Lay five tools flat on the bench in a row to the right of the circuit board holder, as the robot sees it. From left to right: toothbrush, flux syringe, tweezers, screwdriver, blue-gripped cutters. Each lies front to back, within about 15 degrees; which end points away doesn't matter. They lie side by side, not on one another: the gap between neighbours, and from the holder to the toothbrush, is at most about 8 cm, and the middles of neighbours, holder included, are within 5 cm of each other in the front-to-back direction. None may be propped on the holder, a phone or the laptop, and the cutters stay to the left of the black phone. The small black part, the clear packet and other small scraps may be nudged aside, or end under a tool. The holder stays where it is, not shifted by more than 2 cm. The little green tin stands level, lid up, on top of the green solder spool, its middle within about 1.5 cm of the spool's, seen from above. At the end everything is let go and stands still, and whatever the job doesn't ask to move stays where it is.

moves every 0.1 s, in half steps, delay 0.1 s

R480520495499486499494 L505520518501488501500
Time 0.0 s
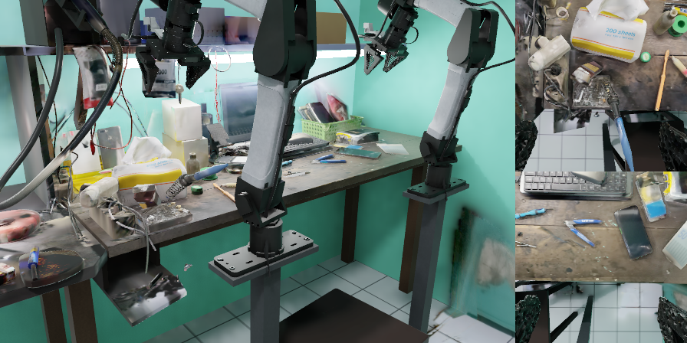C517 R591525588472588538579498561093 L451527479472589536578500562094

R460540486497472497494 L509542537503474503500
R445556482496462496490 L511554552506464506493
R433554480499454499493 L504542554513452513493
R430548483500452500490 L492528554519444518493
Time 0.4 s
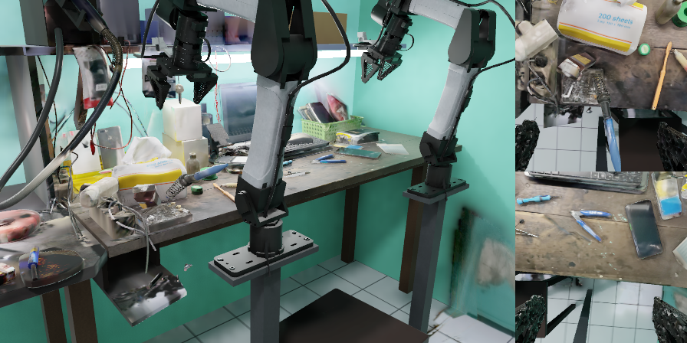C517 R586533586472591530570498571083 L456539485473592529574500568088

R428550483500452503493 L490526554520442519500
R425552483499450501490 L490528557520440519495
R423556481496450501493 L488532558520440519500
R422558483496450501490 L487538560517440517495
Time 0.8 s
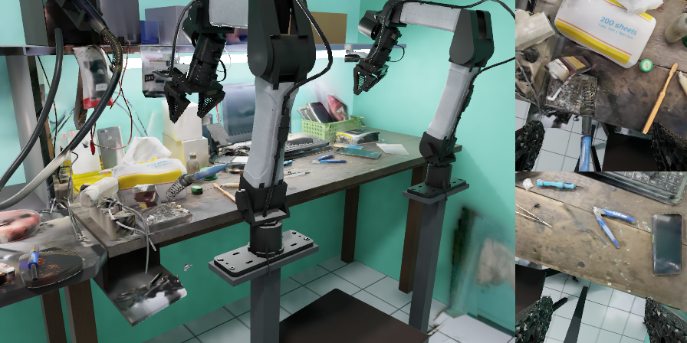C517 R575543583468593521550497587069 L459547495460589524555502583081

R422558480497450503493 L487548560516440515500
R423558479499450501490 L488550558513440515494
R425556477499448501493 L492550557513442515500
R425558477497448500490 L494548555512444517495
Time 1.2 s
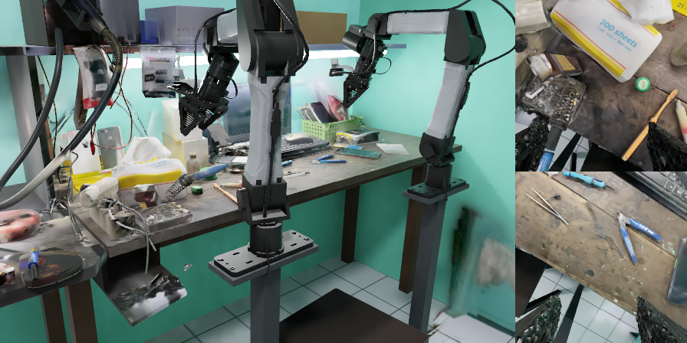C517 R565553580468594512528497596057 L460558504452587514534503594074

R426560476497448500493 L494546552512444517500
R427560474496450499490 L495540551512446517495
R427560471496450499494 L494532555513446518500
R427560471496450499490 L495524557514448520495
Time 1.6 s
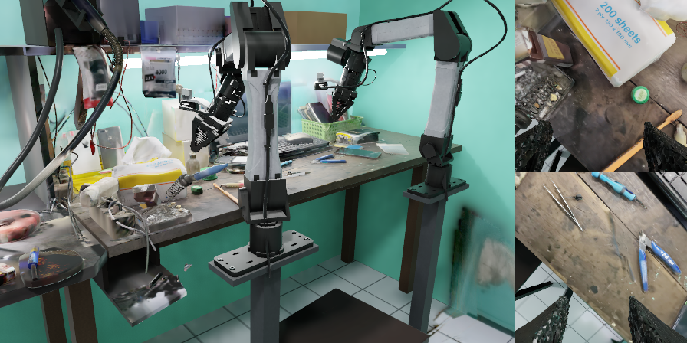C517 R556561578469595505508497600047 L462569511447585504515505599069

R429560470496448499493 L497524552512450520500
R430560471497448500490 L498526542507454518500
R430556471497448500493 L499528533502456516500
R432548473497452503495 L502526521497460514500
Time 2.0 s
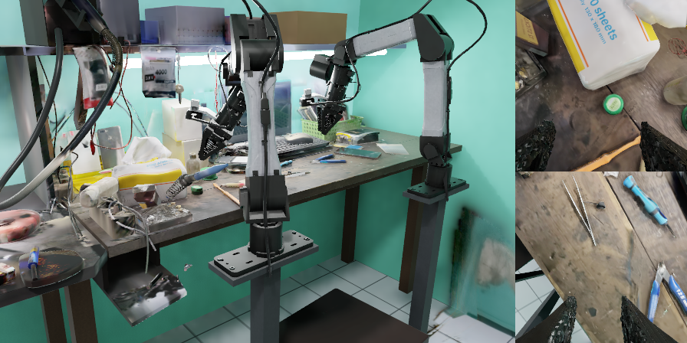C517 R548573574474597497484499599034 L463576522443582498494499600067

R435538476497456503500 L502520513495464514500
R440524481497462506500 L501514501492470511500
R455508487499474507500 L498500490490478510500
R462506485497478506500 L497496486490482510500
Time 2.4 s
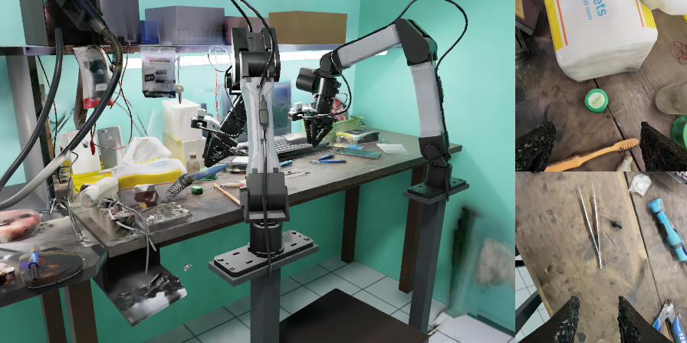C517 R541580573477597493467499594033 L464582527442581491479496598067

R466506484496480504500 L497496486487486510500
R466510484494480503500 L498498490487488510500
R470512482494482503500 L500502489486490509500
R473508482494482503500 L500500486485490507500
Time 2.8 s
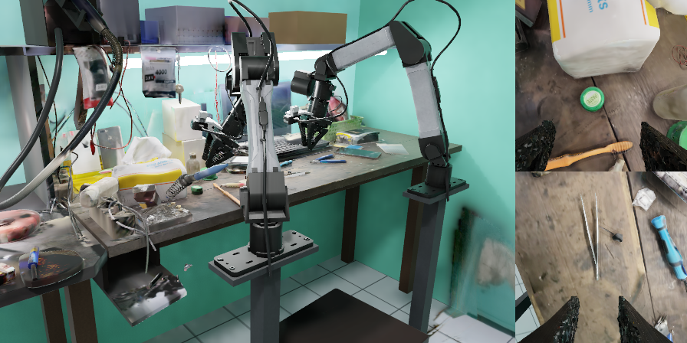C517 R538582572478597492460498592033 L464583529442580488473495596067

R471506483494484503500 L498496484485492507500
R471506483494484503500 L500496486485492507500
R474506483494484503500 L500498483483492509500
R480504483494488503500 L500496483485494507500
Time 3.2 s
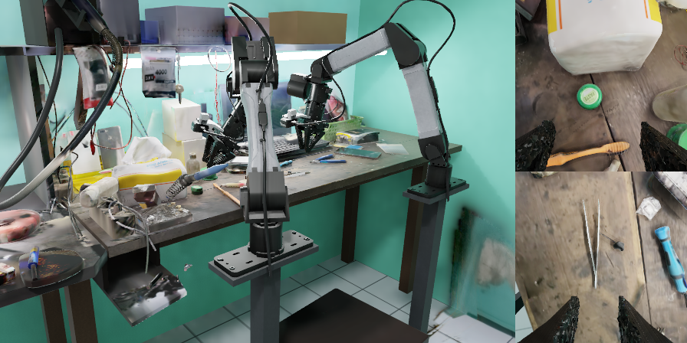C517 R536584571479597491455498589033 L464585530442580486470495595067

R483498486494490503500 L498492479485496507500
R484496488493494504500 L498488476485498507500
R486496489493494504500 L497488477485500507500
R487496487494494503500 L498488479485500507500
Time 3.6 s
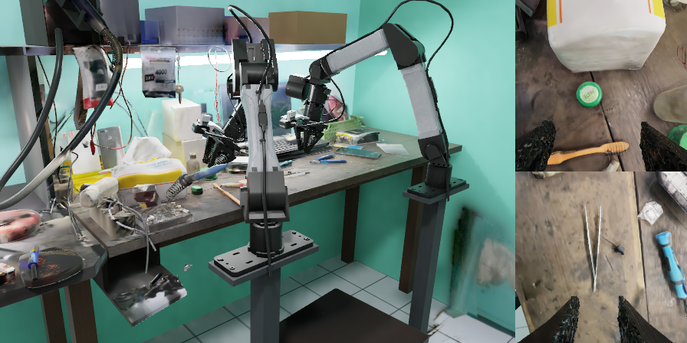C517 R535584571479597492454498589033 L464585530442580484468495595067

R487498487493494502500 L498490479486500506500
R490498487493496502500 L498494482487500504500
R496498487494498500500 L498496482489500503500
R501500490 L500498489493500502500
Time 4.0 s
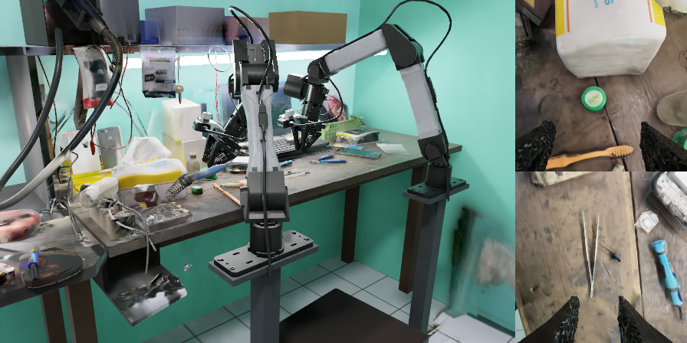C517 R533584571477597490452498588033 L464584528440577481468499595067

R503500494 L500498494
R503500497
R504500499
R504500499
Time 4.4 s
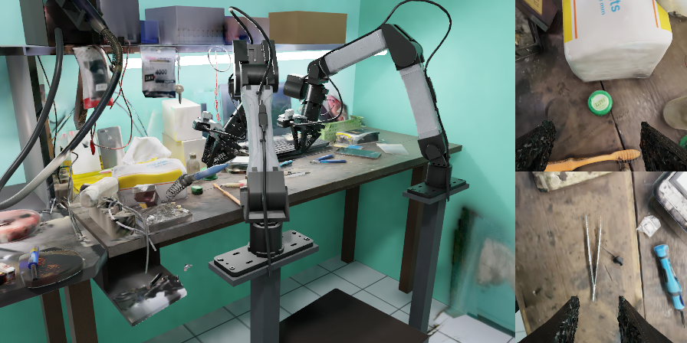C517 R532584570477597489452498588033 L464583527439577479468500595067

R504500499
R504500499
R504500499
hold
hold
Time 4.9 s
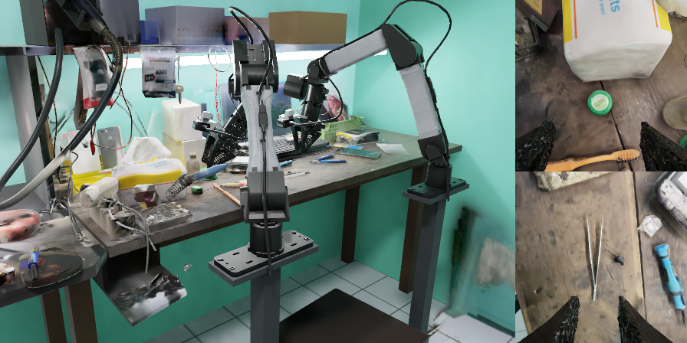C517 R533584570477597489452499588033 L464583527439577479468500595067

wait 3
R500526500 L490526499
R501550499499498499500 L479550496
R501576499 L470572493
R504594496 L463588492
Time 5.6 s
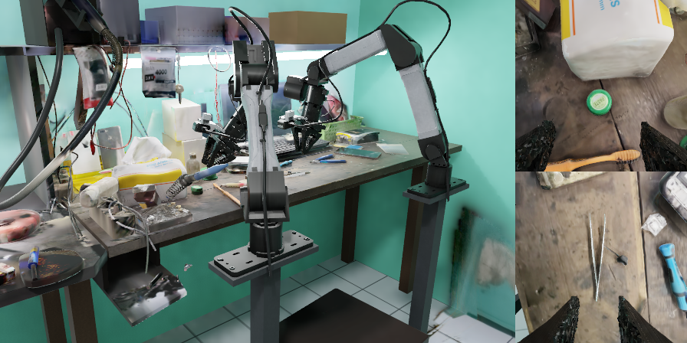C517 R534588569479597487452501588033 L464587527439577479469501595067

R500588497 L459582494
R493572502 L458572498
R487552504504498507500 L466552501507502501500
R490542504503498506500 L472540503507502501500
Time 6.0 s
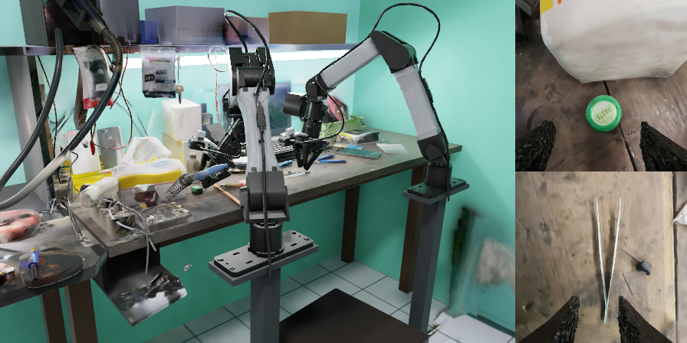C517 R535599568481597486451503587033 L460598525440577478468502595067

R493532502 L477530500
R497528500 L480522500
R501524499 L482520496
R503522497 L482518493
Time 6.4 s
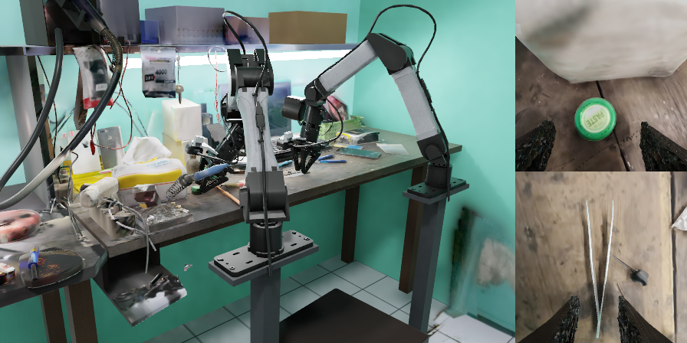C517 R533601569480597487451502587033 L459600526440578481469499595067

R506520497 L483516492
R506520497 L484516490
R506520497 L486516489
R503514497 L486516489
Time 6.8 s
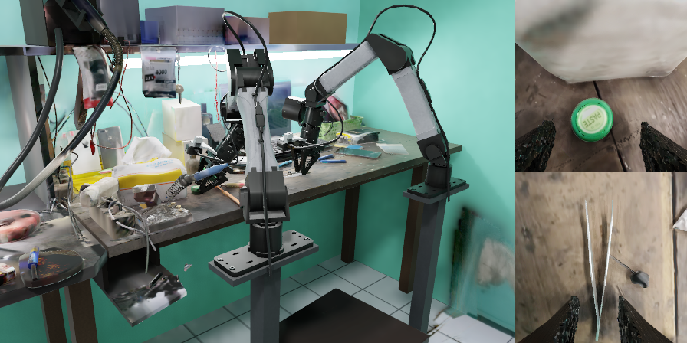C517 R534602569480597487451502587033 L458600526440578481469499595067

R500508500500500503467 L486512492499500501460
R499506501500500503467 L491506497499500501460
R501506499499500501487 L496502501501500501475
R507506496 L500500500500500500491
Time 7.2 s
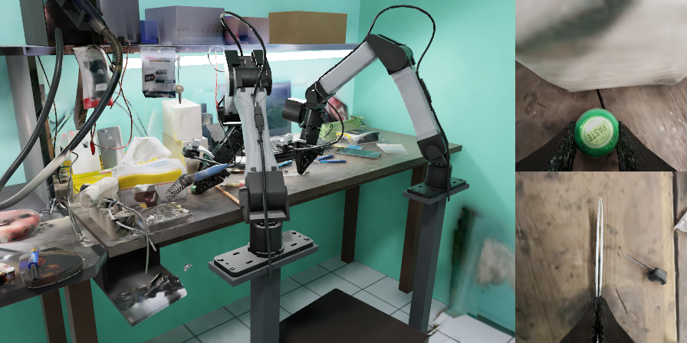C517 R533602569478597488451500587002 L457601525440577480469500595031

R507506496 L500500500500500500491
R507506496 L503502500500500500492
R507506496 L503502500
R507506496 L501500499
R507480496 L507476501
R507456496 L516450504
R506430497 L520426505
R504406499 L524404507
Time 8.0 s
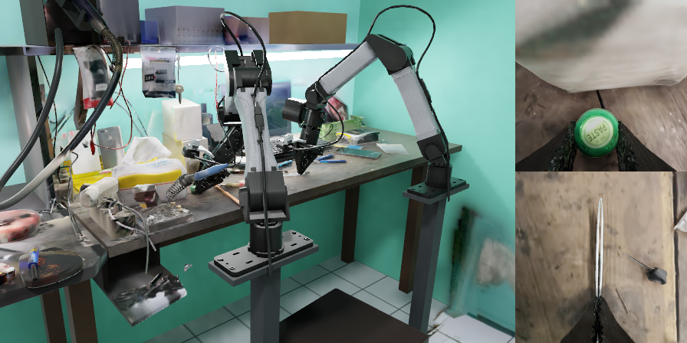C517 R534601568481597486451503587002 L457599525439577479469501595031

R499408501 L524412507
R496420504503500506499 L521430501
R499438501 L518444495
R499448501 L513446496
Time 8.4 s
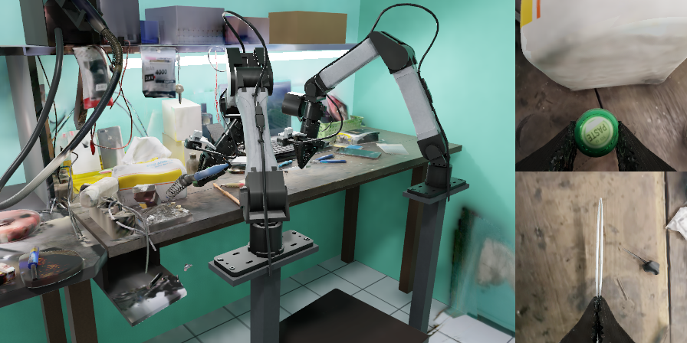C517 R534597568481597486451503587002 L458596526439577478469502595031

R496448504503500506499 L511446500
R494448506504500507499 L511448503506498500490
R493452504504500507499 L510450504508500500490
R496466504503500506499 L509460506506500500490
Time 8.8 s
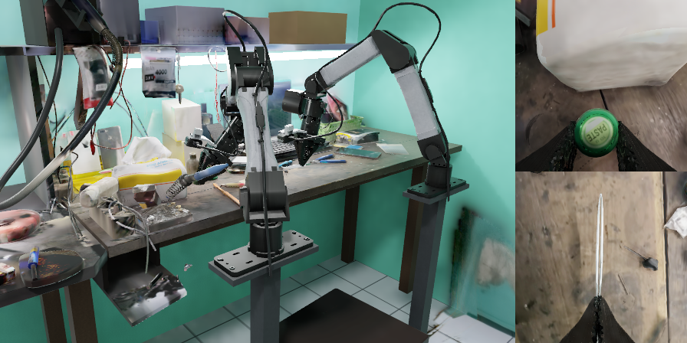C517 R533592569479597487451501587000 L459592526439576479469501595031

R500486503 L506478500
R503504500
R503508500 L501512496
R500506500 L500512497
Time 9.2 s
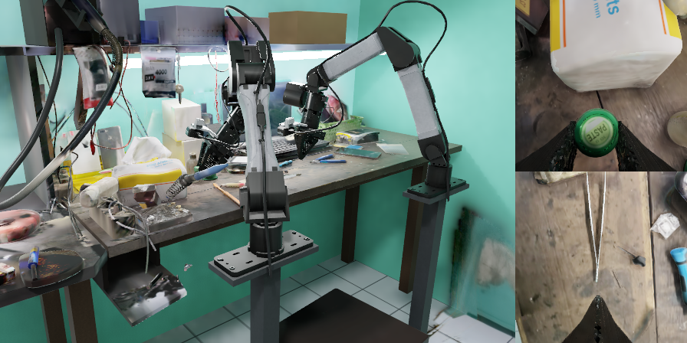C517 R533590569478597487451500587000 L459588526439577480469499595031

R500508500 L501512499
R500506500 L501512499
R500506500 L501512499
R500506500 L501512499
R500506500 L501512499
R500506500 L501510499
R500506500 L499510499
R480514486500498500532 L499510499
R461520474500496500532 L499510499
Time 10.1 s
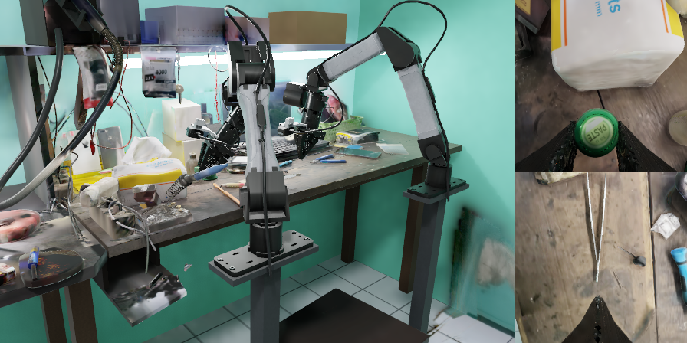C517 R533590568479597487450501587021 L460588526439577480468499595031

R453540471500496500522 L500510500
R450556474 L500510500
R463560489 L499508499
R473558502503506503500 L499508499
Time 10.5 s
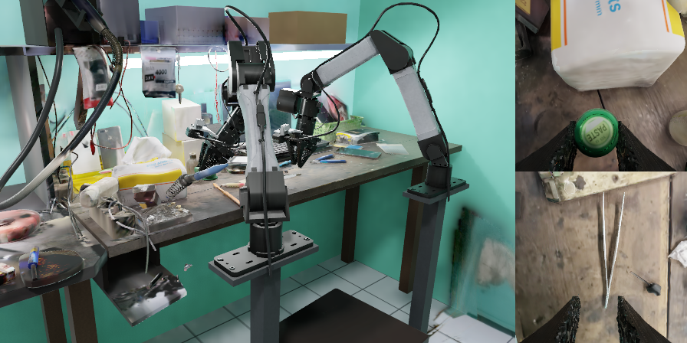C517 R528596563481597485446503584032 L460588526439577480468500595031

R483548506503506503500 L500506500
R492544503
R497540500
R500538497
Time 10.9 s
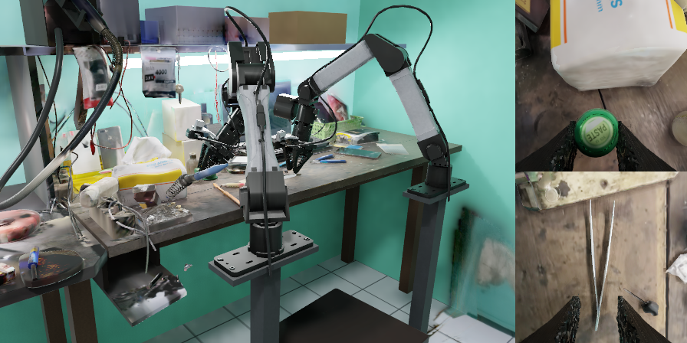C517 R526599564479597486447500585032 L460589526439577479468501595031

R500532497
R503530497
R504528496
R504528496
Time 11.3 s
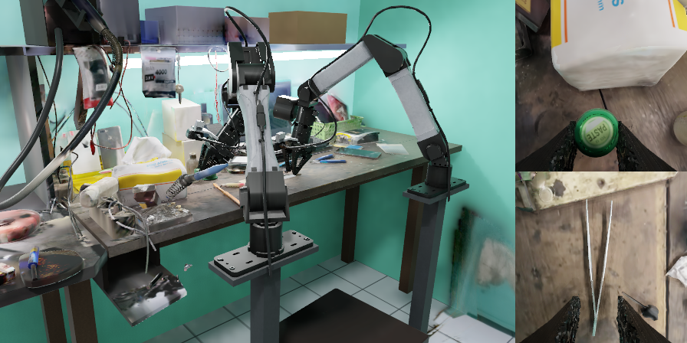C517 R526600564478597486447500585032 L460589526439577479468501595031

R504526496499504496468
R504526496499504496468
R504522496500502497487
R506522497
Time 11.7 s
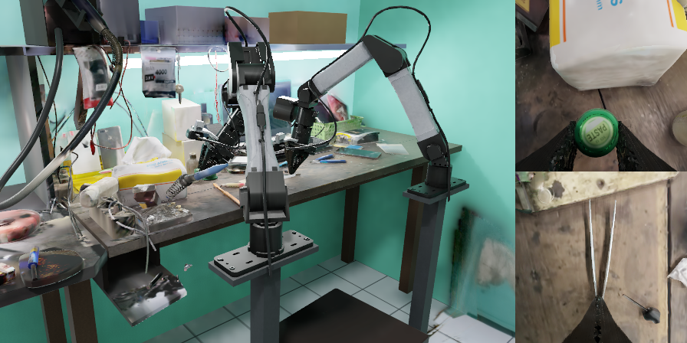C517 R525601564478597486448500585000 L460589526439577480468500595031

R506522497
R506520497
R506520497
R507520498
R506496497
R506470497
R507446498
R503422500
R501424501
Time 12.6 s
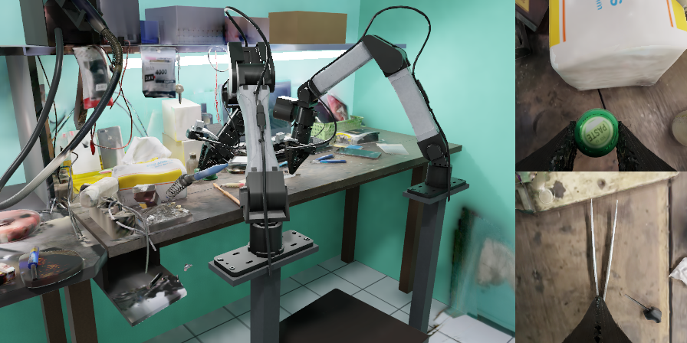C517 R526599564480597485448502585000 L460589526439577480468500595031

R500432503
R504446501
R501448501
R499448504506500503500
